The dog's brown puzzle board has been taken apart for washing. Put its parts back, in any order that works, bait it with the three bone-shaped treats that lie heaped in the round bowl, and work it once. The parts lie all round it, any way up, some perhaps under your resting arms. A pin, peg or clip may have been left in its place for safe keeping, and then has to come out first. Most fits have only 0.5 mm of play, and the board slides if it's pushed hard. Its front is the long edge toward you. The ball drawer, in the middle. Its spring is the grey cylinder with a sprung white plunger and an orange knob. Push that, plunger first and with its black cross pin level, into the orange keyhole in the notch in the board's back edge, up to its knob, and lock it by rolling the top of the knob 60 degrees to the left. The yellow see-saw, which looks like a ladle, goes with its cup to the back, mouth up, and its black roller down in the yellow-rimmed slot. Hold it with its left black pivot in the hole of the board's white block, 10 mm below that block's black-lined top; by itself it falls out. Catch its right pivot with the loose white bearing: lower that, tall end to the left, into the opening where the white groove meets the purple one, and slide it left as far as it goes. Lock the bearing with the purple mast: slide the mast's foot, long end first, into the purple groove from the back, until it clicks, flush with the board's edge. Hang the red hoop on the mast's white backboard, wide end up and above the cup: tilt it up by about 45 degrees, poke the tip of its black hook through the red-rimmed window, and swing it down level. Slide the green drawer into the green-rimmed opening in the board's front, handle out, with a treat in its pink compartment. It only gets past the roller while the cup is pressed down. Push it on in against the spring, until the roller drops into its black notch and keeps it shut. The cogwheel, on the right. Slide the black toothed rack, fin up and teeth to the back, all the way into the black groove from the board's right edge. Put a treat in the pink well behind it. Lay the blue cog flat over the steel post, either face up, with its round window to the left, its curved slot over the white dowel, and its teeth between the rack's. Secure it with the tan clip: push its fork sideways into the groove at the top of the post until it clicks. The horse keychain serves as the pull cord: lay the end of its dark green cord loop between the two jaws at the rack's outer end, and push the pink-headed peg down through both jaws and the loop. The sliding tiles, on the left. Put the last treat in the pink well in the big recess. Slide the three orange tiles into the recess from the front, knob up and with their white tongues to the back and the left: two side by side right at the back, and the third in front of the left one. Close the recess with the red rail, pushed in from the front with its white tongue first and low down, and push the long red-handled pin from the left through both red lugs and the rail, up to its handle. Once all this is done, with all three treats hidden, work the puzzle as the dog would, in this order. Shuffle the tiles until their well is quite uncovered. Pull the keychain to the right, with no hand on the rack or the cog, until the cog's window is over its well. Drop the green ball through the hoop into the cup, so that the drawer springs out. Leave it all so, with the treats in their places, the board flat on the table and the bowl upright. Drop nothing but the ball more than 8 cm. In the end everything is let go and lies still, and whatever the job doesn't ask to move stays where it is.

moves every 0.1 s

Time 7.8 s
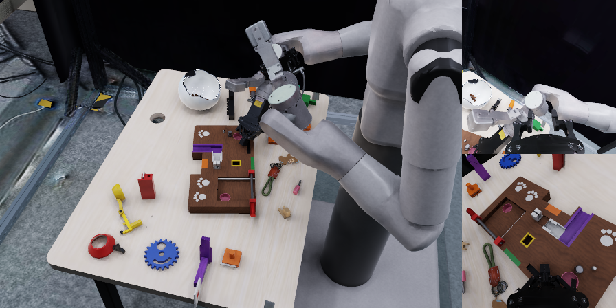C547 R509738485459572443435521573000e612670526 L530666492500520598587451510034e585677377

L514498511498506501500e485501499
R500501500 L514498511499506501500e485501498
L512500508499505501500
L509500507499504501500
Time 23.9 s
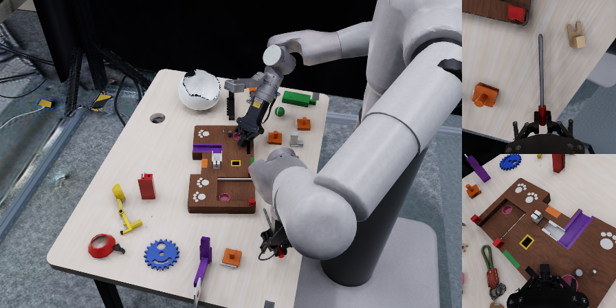C547 R508738484459571443435521573000e611670526 L529738398502600494598499522013e529623341

R503504502 L505504501499498500490e493499506
R503504502 L504504500499498500490
R503503502 L504503500500498500490
R503503502 L505504501500498500490
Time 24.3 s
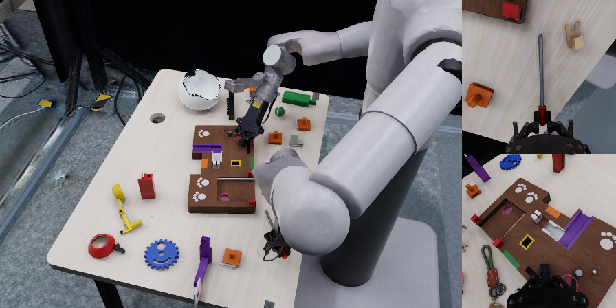C547 R508738484459571443435521573000e611670526 L531739398502600493597500525013e528623343

R503504502 L504503501
R503504502 L502501501e495498505
R503503502 Le495497504
R503503502 L498500500
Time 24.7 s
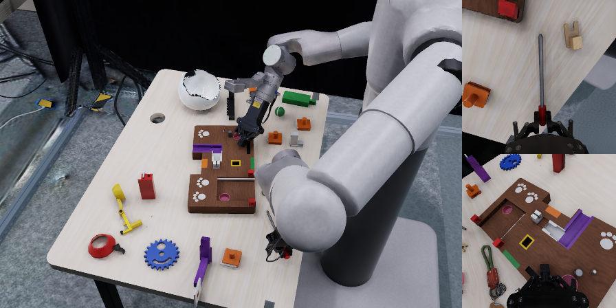C547 R508738484459571443435521573000e611670526 L532740398503600493597499526013e527623343

R503504502
R503504502
R503503502
R503503502
R503504502
R503504502
R503503502
R503503502
R503504502
R503504502
R503503502 L500505500
R503503502 L500509500
R503504502 L500509499
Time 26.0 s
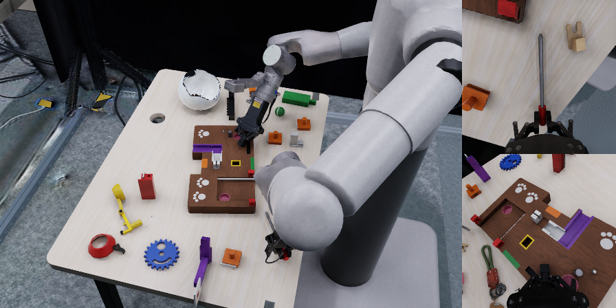C547 R508738484459571443435521573000e611670526 L532742398502600493597500526013e526624344

R503504502 L501507500
R503503502 L500507500
R503503502 L500507500
R503504502 L500506499
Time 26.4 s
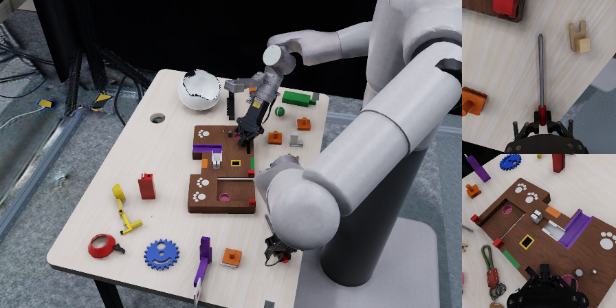C547 R508738484459571443435521573000e611670526 L532745398502600493597500526013e526625346

R503504502 L501506500
R503503502 L501504499
R503503502 L501502499
R503504502
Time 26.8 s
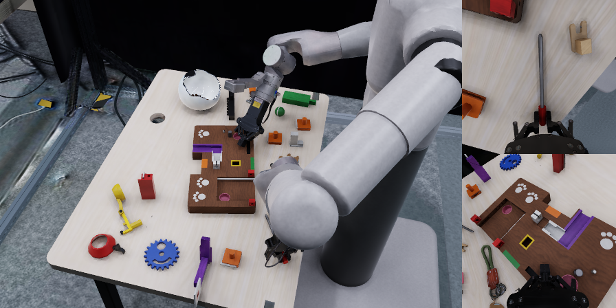C547 R508738484459571443435521573000e611670526 L532746398502600493597500526013e526626346

R503504502
R503503502
R503503502
R503504502
R503504502
R503503502
R503503502
R503504502
R503504502
R503503502
R503503502 L500500500500499500514
R503504502 L500500500500499500514
R503504502 L499500500500499500512
R503503502 L498499501
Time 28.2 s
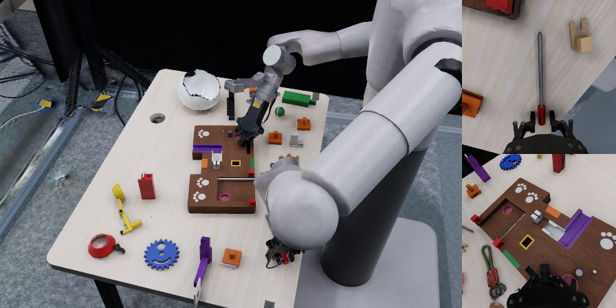C547 R508738484459571443435521573000e611670526 L533746398503600493597499526025e526626346

R503503502 L498499501
R503504502 L498499502
R503504502 L498499502
R503503502 L498499502
R503503502 L498499502
R503504502 L498499502
R503504502 L498499502
R503503502
R503503502
R503504502
R503504502
R503503502
R503503502
R503504502
R503504502
R503503502
R503499501 L500492500
R503494501 L500484501
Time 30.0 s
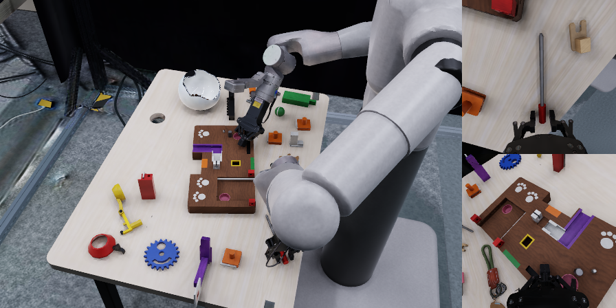C547 R508738484459572443435521573000e611670526 L532744398503600493596499527025e526625345

R503482506501498499514 L499476502
R502471511502496500506 L499472502
R501475525507491501507 L498482501
R502483534509486501500 L498494501
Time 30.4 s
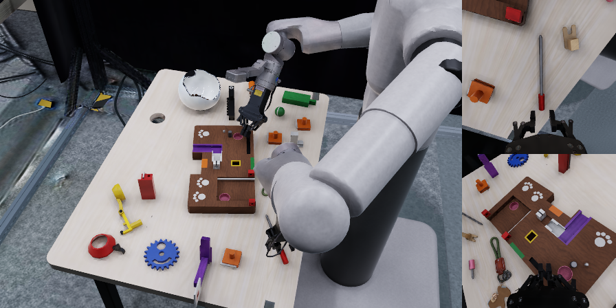C547 R511731489466575443428519567006e611667532 L532736399502600493596500527025e527621342

R502489540511485500509
R502490541511485500508 Le494494504
R503491540511485500512 Le494494505
R502492540511485500508
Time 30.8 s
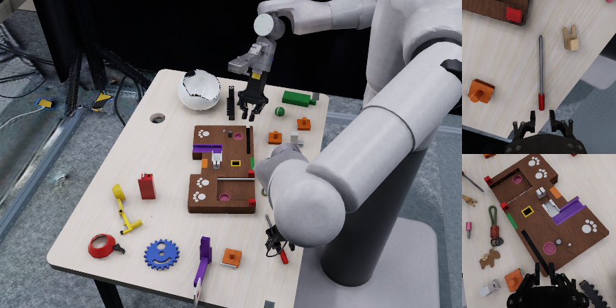C547 R514728504479583448415511552018e605660545 L532736399502600493596499527025e526620343

R502494539510484500511e483474531
R502496540510485500507e483472530
R503498543511485500509
R503499541511485500506
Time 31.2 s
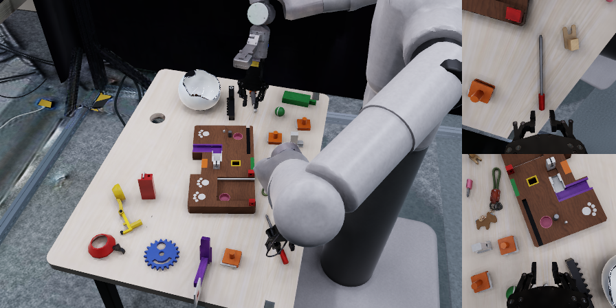C547 R516728516489589455407507536028e600652553 L532736399502600493596499527025e526620343

R503502539511485500505
R503503538510485499500e485478516
R503504535509486499500e485478515
R501503533508489500500
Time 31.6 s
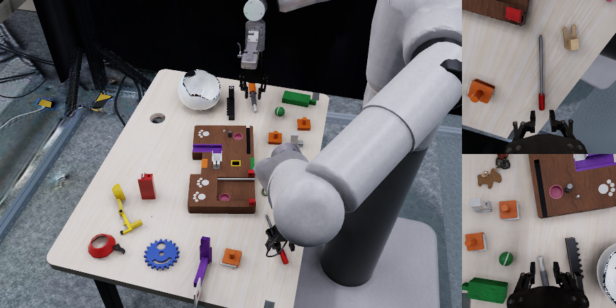C547 R518731532500595468401504514032e594645559 L532736399502600493596499527025e526620343

R500503526507491500500
R501501514504495500500
R500500510502496500500e494488507
R501501511502495500500e493486508
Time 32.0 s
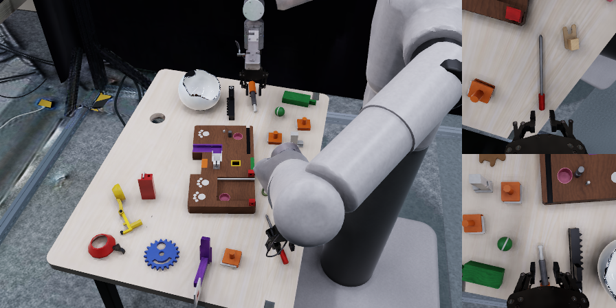C547 R519733538503596473400505505032e592642560 L532736399502600493596499527025e526620343

R500500515504495500500
R499499511503496501500
R500500508502497500500
R500501507502498500500e495491505
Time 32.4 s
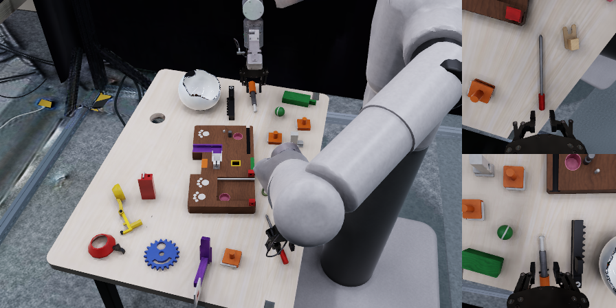C547 R519734541504597477400504501032e590640562 L532736399502600493596499527025e526620343

R500500506501498500500e494489505
R500498507502497500500
R499498507
R499499505501498500500
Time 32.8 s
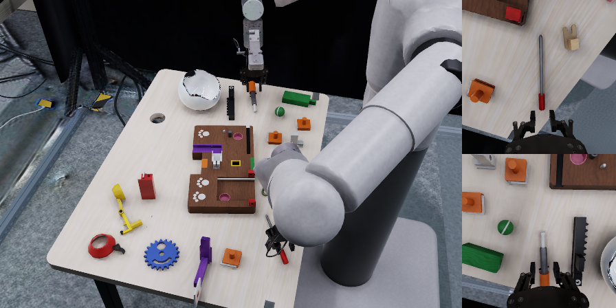C547 R520734544505598479400505498032e589638563 L532736399502600493596499527025e526620343

R500499503
Re498495502
Re498495502
R499498501
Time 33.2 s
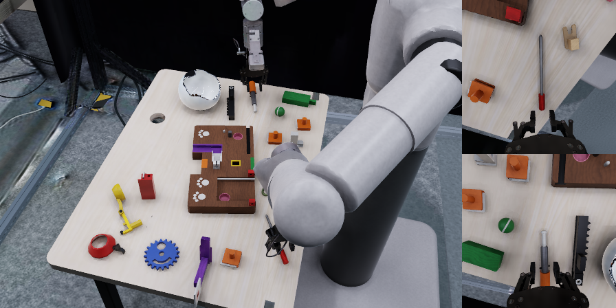C547 R520734544506598480400505497032e588637563 L532736399502600493596499527025e526620343

R498498500
R499498500
R499498499
R499498499
R500498499
R500498499
R500498499
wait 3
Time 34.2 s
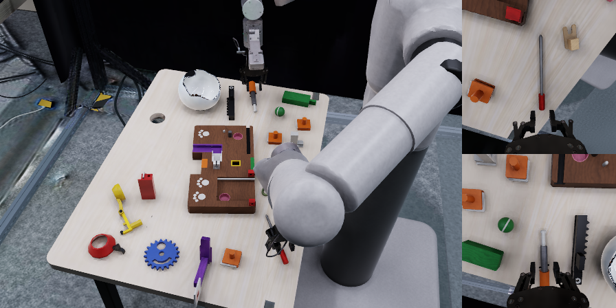C547 R520734544505598480400505497032e588637563 L532736399502600493596499527025e526620343

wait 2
R499509498
R499516497501499501500
R502519495
R503516495
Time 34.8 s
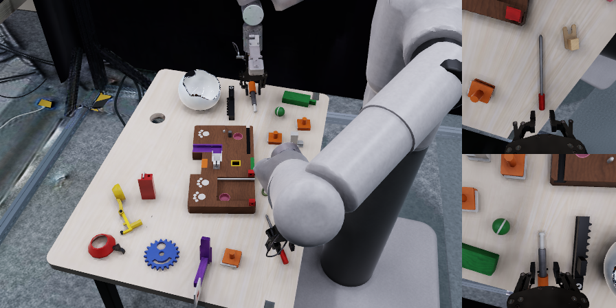C547 R519738544504598481400504496032e587638562 L532736399502600493596499527025e526620343

R502510497
R502508497501499500500e495498499
R502509498e494497500
R501507499
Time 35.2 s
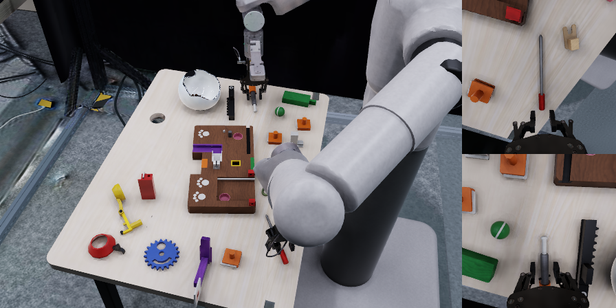C547 R520742543504598481400504496032e586638561 L532736399502600493596499527025e526620343

R499505500
R499506497
R500505498
R501505498
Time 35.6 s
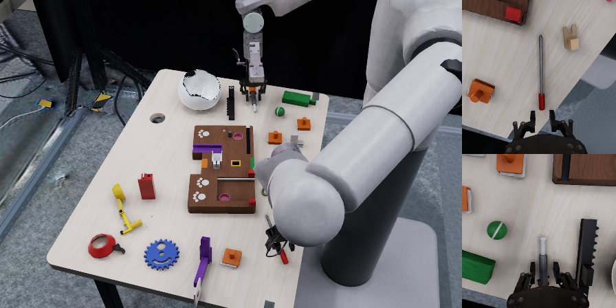C547 R519743543504598481400503496032e585639561 L532736399502600493596499527025e526620343

R501506498
R502506498
R502504498500499499468
R502503499500499499468
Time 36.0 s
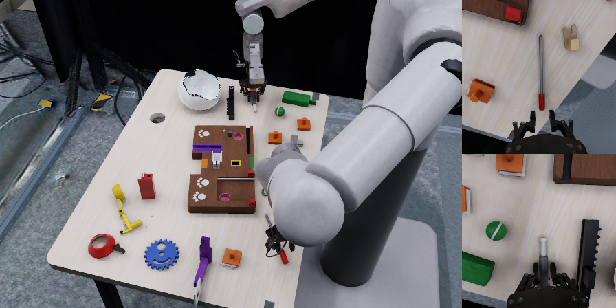C547 R520744543505598481400504496018e585639561 L532736399502600493596499527025e526620343

R501502499500499500480
R500502499500500500486
R500502499500500500486
R501502499500500500486
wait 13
R501489497 L492493507502508503500
R501476495500499500490 L483486515504515505500
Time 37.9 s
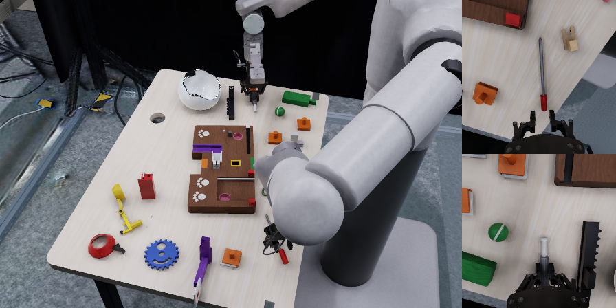C547 R520743542505598481400504496015e585639561 L531735399501600494597501523025e526619344

R499471486499496502490 L483484517505515505500
R496473477499494504490 L484486514504513504500
R497477470499492504490 L487488512503512504500
R498485482499495503490 L491492508502507503500
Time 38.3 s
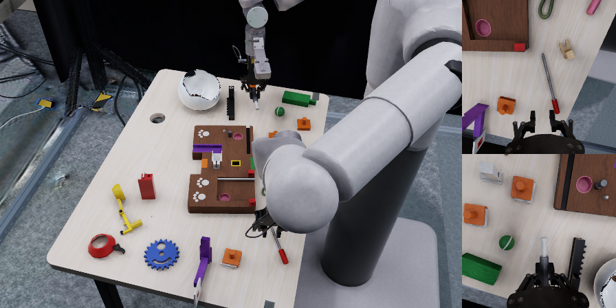C547 R520734534503598480401501488015e588635564 L524730405494600500600506503025e524615345

R498485481499495502490 L492492508502507502500
R499482476499494503490e497491504 L489490511503510503500
R497479468499492504490e496490504 L486488513504512504500e501493498
R498486481500495503490 L492492508502507502500e503499496
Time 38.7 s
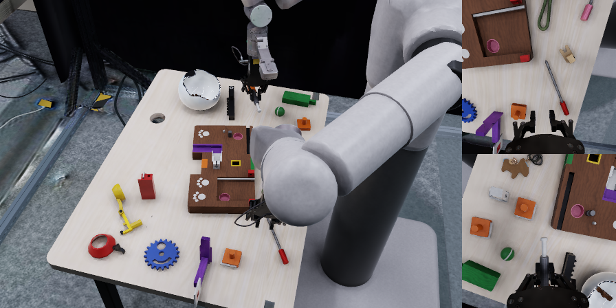C547 R520727523501598479402496480015e587633565 L520726410490599505599511489025e523611345

R497486480499495503490 L492492508502506502500
R499484475499494503490 L489491511503510503500
R498480468499492504490 L486489512504512504500
R498487478499494503490 L491492507502507503500e503499496
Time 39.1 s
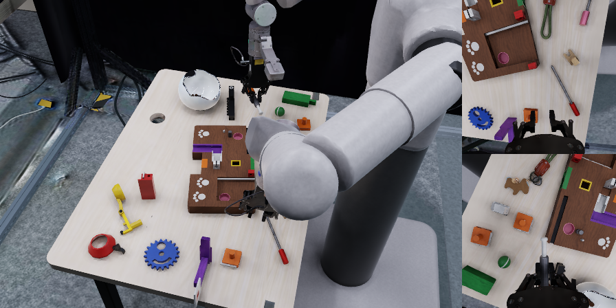C547 R519721513498597477404492472015e586632565 L515723413487599511596515477025e523609345

R498488477499494503490 L492492507502507503505e505502495
R499486472499493503490e488494499 L491491511503509503505
R498482463498491504490e485494497 L487489512503511503500
R497486477499494503490 L491493508502508502500
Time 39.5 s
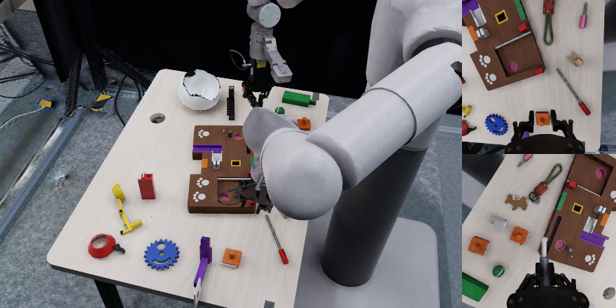C547 R519716503497597475408488464015e582631564 L512719417485598516592520466030e524607344

R497488477499494503490 L489493507502507503500e505502494
R498488471499493503490 L489491509503510503500e507504493
R498485462499491504490 L487490512504510504500
R498489475499494503490 L490493507502506503500
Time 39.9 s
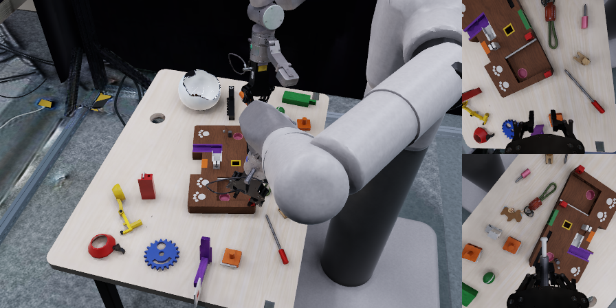C547 R518712492495596474412484456015e578632562 L507716421483596522586526455030e525607343

R499491475499494503490e486494496 L490493507502507502500
R499490470499493504490e482494493 L488491509502510503500e504501496
R498486462499491504490 L485489511503511505500e504502495
R497490475499494503490 L491493508503506502500
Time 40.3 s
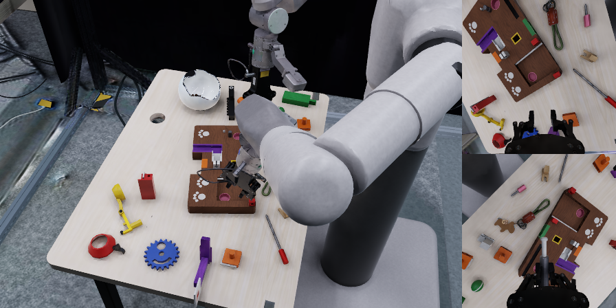C547 R518709482493596472416480450015e573631560 L504713425482594527578530446030e525607342

R498492475499494503490 L491493506502507502500
R498492470499492504490 L487490509502510504500
R499490461498490504490 L485489511503511504500
R499493474499494503490e483494491 L491493507502507503500e503503497
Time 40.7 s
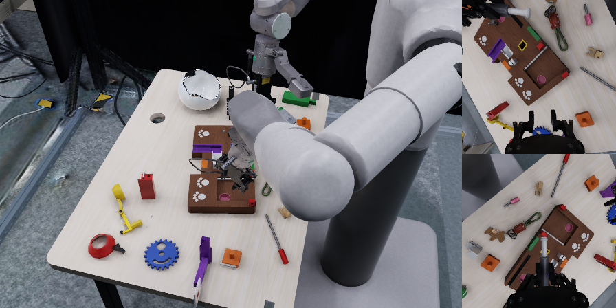C547 R518706469492595469423475442015e567632555 L499709429483593534569536437030e525605342

R499494474499494503490e482493490 L493494505502506503500e504505496
R498492470499492504490 L497494508503509503500
R498490462498491505490 L495493509503511504500
R499494475499494503490 L496495504501507502500
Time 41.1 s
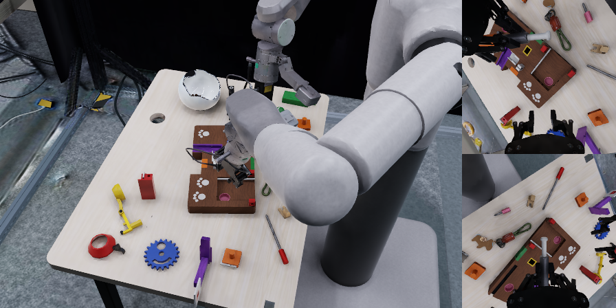C547 R517703459490594467429470436015e561631550 L498707432483591539560541431030e526606341

R499497490 L498494506502509503505
L499492511504515505505
Re495491500 L499490512505517506500
Re494489500 L498490511505517506500e505503495
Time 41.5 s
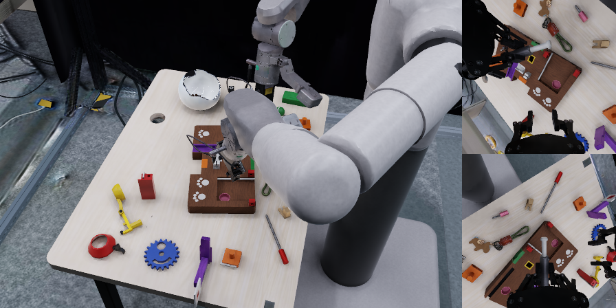C547 R518703456491594466430470435015e559630549 L498704437487587548540549422035e527605341

R498499501 L499489511505517506500e504504496
L500490511505516505500
L500490512505517506500
L498489513505517506500
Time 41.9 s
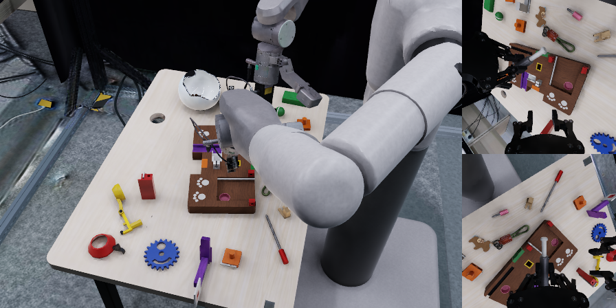C547 R517703457490594467431470435015e558629549 L499700442494582556515557419035e527605341

L499489513505517506500
L498490513505517506500
Re496493500 L499491513505517506500
Re496492500 L498491513505517506500
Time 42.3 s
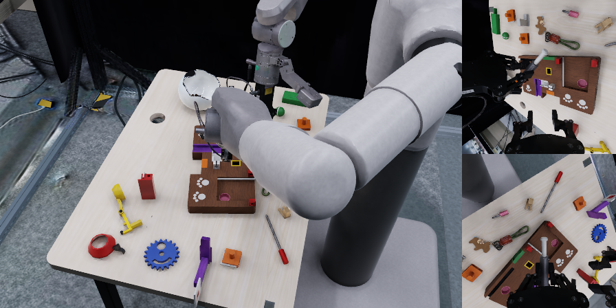C547 R517703456491594466430470435015e558628549 L499696446501578562493562422035e525604343

R498499501 L499491513505518506500
L498491513505518506500e493505507
L499491513505517506500e493506508
L500492513505517506500
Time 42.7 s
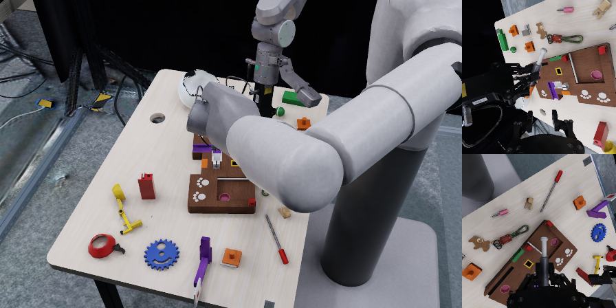C547 R517703457490594467431470435015e557627549 L499693451511574566469566432035e522606346

L500493513505517506500
L499493513505517506500
L501495515505517506500
L502497517505517505500
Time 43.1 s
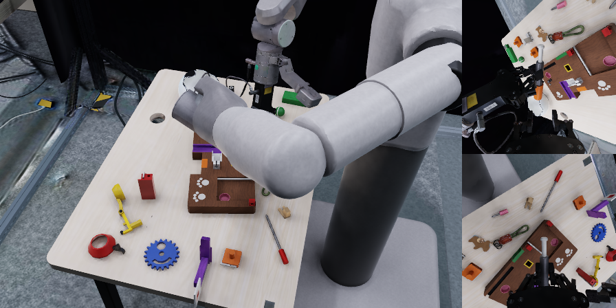C547 R517703457490594467431470435015e557627549 L500690458524570567445567450035e518606352

L503503515503510503500
L502508511501503501500
L503509508
Re497495500 L502507506
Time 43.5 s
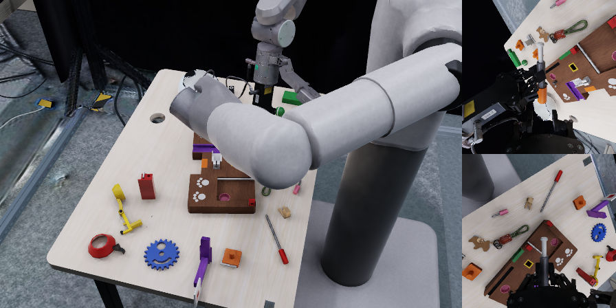C547 R517703457490594467431470435015e557627549 L501692462527569567441567455035e515608356

Re497494500 L502505505
L501504504
L501504504
L501504504
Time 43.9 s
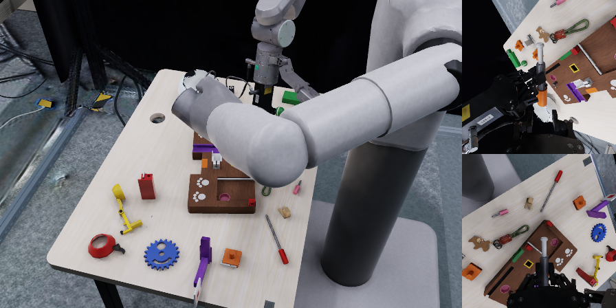C547 R517703457490594467431470435015e556625549 L502693463527569567441567455035e514609358

L501504504
L501503504
L500501502
hold
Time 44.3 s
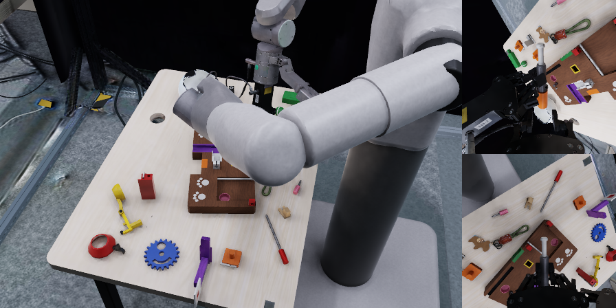C547 R517703457490594467431470435015e556625549 L502695464527569567441567455035e514609359

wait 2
L502505506
L504511510499501500500
L505509508
L503508506
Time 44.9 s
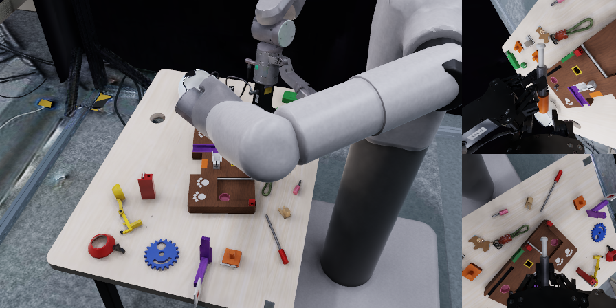C547 R517703457490594467431470435015e556625549 L503697467527570566441567455035e512611362

L502508506
L503508506
L503506505
L502505504
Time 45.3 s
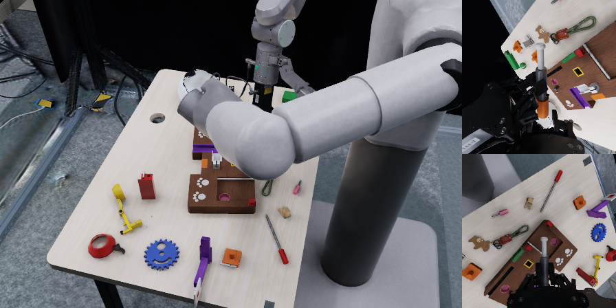C547 R517703457490594467431470435015e556625549 L504700469527570566441567455035e512612364

L502505504
L502504503
L502504503
L502504504
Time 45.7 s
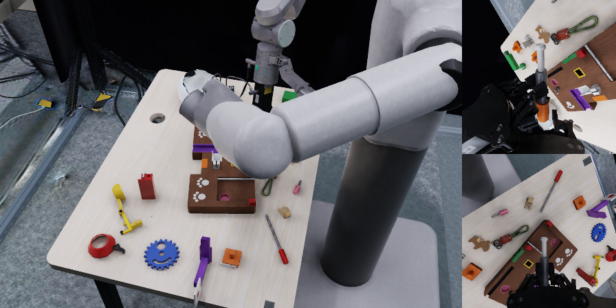C547 R517703457490594467431470435015e556625549 L505701471527570566441567455035e511613365

L501503503
hold
hold
hold
hold
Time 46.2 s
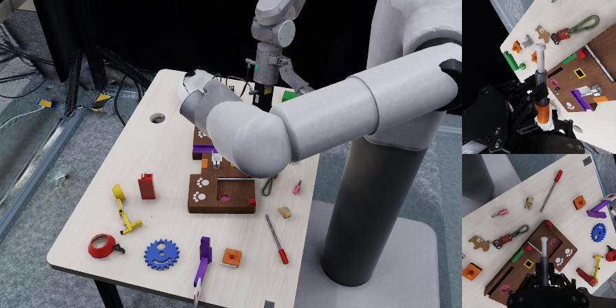C547 R517703457490594467431470435015e556625549 L505702471527570566441566454035e511613366

L500500500500500499466
L500500500500500500466
L501500500500500500478
L501500500500500500480
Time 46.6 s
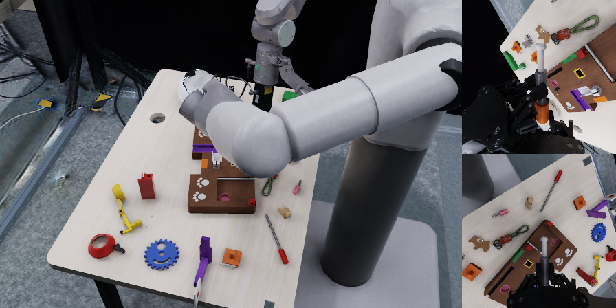C547 R517703457490594467431470435015e556625549 L505702471527570566441567454022e511613366

L501500500500500500480
L501500500500500500480
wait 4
R500500500500500500514
R500500500500500500510
R500500500500500500508
hold
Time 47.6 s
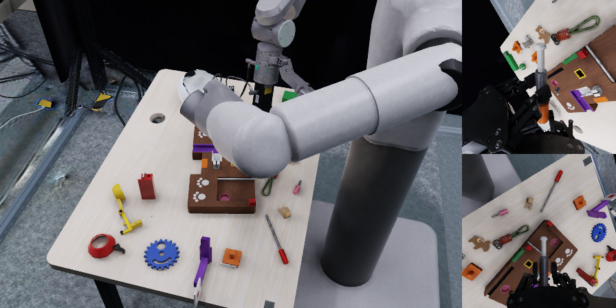C547 R517703457490594467431470435024e556625549 L505702471528570566441567454022e511614366

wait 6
R501486505
R503472510
R500475510
R501478515499505501500 L499499499
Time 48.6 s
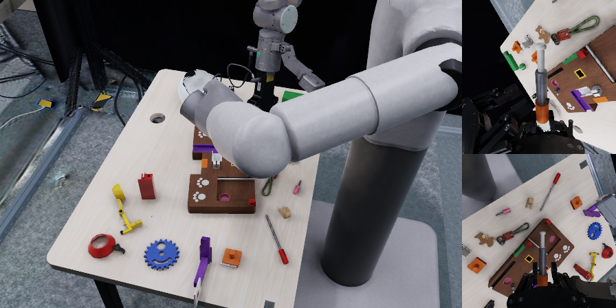C547 R518695459490594466430469435024e558621553 L505702471528570566441567454022e511613366

R504476522498509499500
R502481519499507499500
R501492520498511500500 L500498500
R504499522496517499500 L499498499
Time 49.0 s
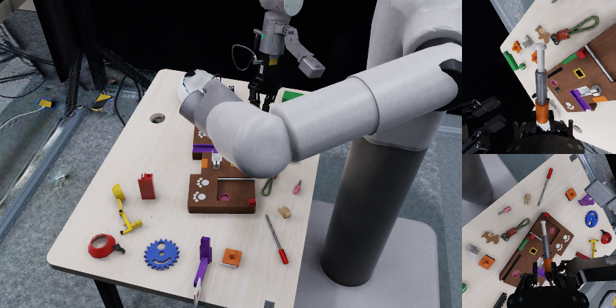C547 R519688466486593465422468447024e565619559 L505702471527570566441567454022e511613365

R507503527495520497500 L490498497499497500490
R508504527495519497500 L481498495498494500490
R507504525496518497500 L471506498497489501490
R507504523497516497500 L467513503497487501490
